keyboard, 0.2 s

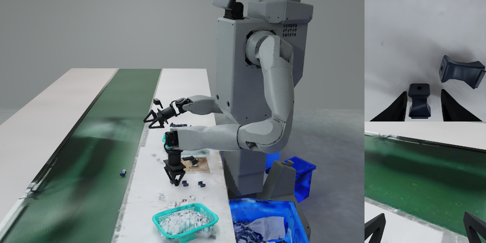R -179 741 1997, -86 36 -35, -37 1 93, 89. L -34 874 1608, 0 100 0, 41 0 -91, 39. Camera 886, 0 34 94, 100 0 0

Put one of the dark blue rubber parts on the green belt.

R> x1 L> d1 r1 s1 k1 x27
